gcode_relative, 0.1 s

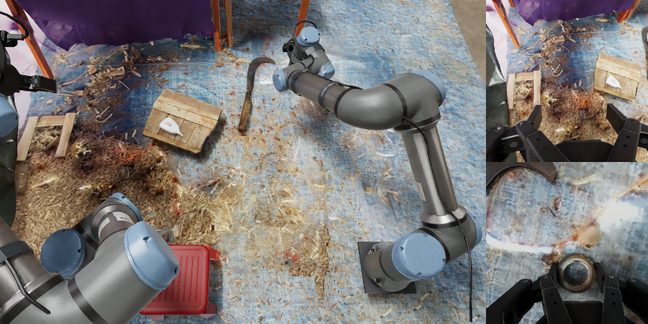R 799 -215 13, 16 5 -98, 31 -95 0, 53. L 370 530 477, 48 -1 -88, -1 -100 1, 88. Camera -152 17 1143, 44 -2 -90, 1 -100 2

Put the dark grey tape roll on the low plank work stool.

T1 G91 G1 X-0.3 Y1.0 Z3.2 A0.0 B0.0 C0.0 S13.3
